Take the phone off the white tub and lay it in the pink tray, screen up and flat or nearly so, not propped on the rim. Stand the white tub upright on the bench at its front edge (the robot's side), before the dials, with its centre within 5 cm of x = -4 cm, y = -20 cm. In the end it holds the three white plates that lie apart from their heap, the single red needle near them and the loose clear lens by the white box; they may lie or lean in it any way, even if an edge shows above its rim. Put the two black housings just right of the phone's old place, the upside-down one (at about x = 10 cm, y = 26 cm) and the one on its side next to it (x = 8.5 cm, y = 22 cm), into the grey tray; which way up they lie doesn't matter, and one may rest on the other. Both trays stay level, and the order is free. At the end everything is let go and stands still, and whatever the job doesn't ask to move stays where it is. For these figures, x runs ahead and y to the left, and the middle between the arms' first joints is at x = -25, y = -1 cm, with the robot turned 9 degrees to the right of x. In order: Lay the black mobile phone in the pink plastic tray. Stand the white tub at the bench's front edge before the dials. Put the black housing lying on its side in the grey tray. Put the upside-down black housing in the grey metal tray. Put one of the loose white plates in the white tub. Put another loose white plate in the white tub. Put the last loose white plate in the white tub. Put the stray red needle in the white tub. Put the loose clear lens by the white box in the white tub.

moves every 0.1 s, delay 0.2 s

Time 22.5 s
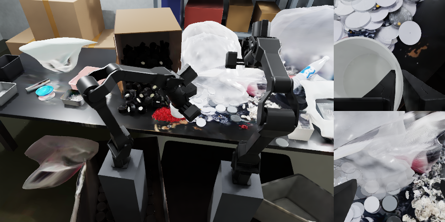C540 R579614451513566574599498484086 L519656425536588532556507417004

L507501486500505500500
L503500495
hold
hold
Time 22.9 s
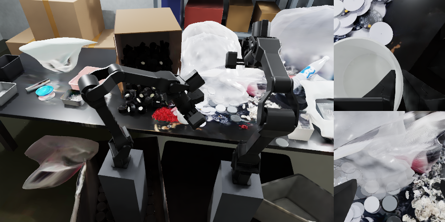C540 R579614451513566574599498484086 L524657418539588528547507412004

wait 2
L506499501
L520500501499501500500
L539502502500503500500
L555506501500504500500
L564512498500504499500
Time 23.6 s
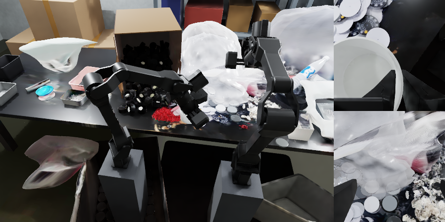C540 R579614451513566574599498484086 L529657418539588527546507411004

L566518495500504499500
L561522492500504500500
L549521491500504500500
L530515493
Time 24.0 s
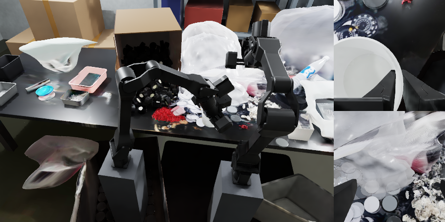C540 R579614451513566574599498484086 L554663417541588524540507409004

L512506498
L502501500
hold
hold
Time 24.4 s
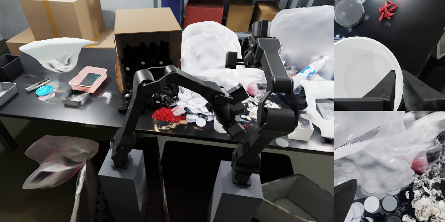C540 R579614451513566574599498484086 L564668414542588523538506408004

hold
L500504501
L500513500
L500516500
L500511500
L501502500
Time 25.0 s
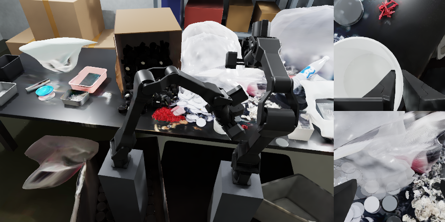C540 R579614451513566574599498484086 L564671414542588523538506408004

hold
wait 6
L500501500500500500538
L499501500500500500538
L500500500500500500527
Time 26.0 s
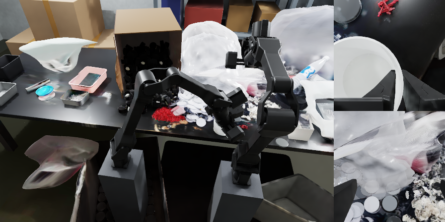C540 R579614451513566574599498484086 L564672415542588523538507408009

L500499500500500500506
hold
hold
hold
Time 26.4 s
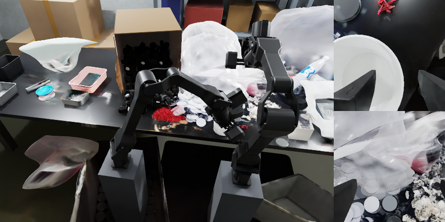C540 R579614451513566574599498484086 L564673415541588523538507408043

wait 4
L498486499
L494459497
L491451497
L494471498
L498494500
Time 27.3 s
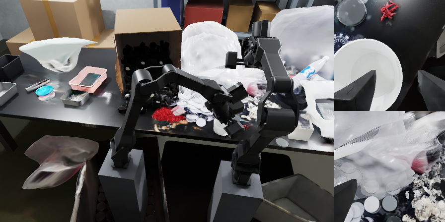C540 R579614451513566574599498484086 L563666414541588523538507408043

hold
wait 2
L494498501
L479492505500499500500
L459487508500497500500
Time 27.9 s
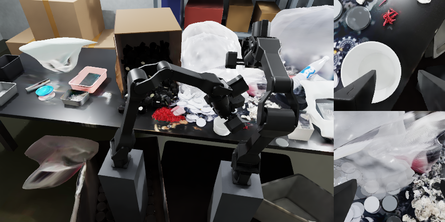C540 R579614451513566574599498484086 L562659414542588523538507408043

L443486508500496500500
L435488505500496500500
L433493503500495501500
L439498500500496501500
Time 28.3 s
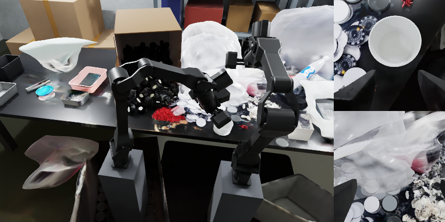C540 R579614451513566574599498484086 L548654416541588525542507409043

L451503497500497500500
L469504497
L488502498
L497499500
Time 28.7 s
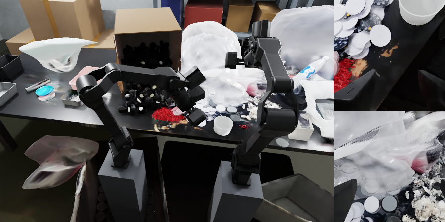C540 R579614451513566574599498484086 L522653416539588528547507412043

hold
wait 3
L498500503500497501500
L492502513499491501500
L483503526497483501500
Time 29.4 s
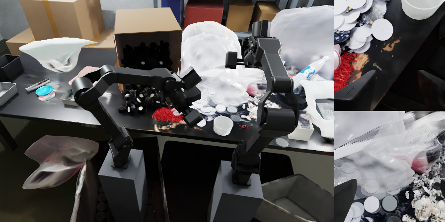C540 R579614451513566574599498484086 L520653416539588528547507412043

L472505537496475501500
L462506544495468502500
L453508546495463502500
L444508546495460502500
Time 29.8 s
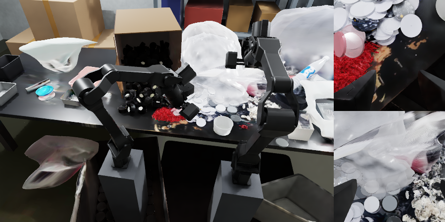C540 R579614451513566574599498484086 L512654427530590533568504427043

L437508542495458501500
L433507535495457501500
L432507527495458500500
L435506519495461500500
